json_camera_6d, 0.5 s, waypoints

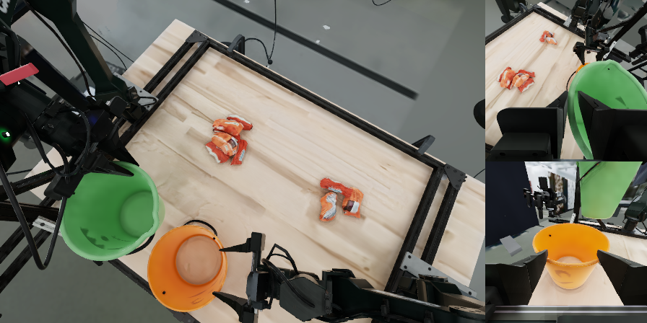R -46 236 509, -96 -4 28, 12 -95 28, 80. L -198 11 422, 59 52 62, -19 84 -52, 13. Camera 703, 0 -29 -96
{"right": {"position": [-0.046, 0.236, 0.509], "rotation": [-0.256, -0.308, -0.917, 0.123, -0.951, 0.285], "gripper": 0.080}, "left": {"position": [-0.198, 0.011, 0.422], "rotation": [0.784, -0.186, -0.592, -0.191, 0.835, -0.515], "gripper": 0.013}}

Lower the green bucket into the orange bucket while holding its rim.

{"right": {"position": [-0.045, 0.237, 0.513], "rotation": [-0.278, -0.306, -0.911, 0.122, -0.952, 0.282], "gripper": 0.080}, "left": {"position": [-0.117, 0.098, 0.393], "rotation": [0.780, -0.242, -0.577, -0.126, 0.842, -0.525], "gripper": 0.000}}
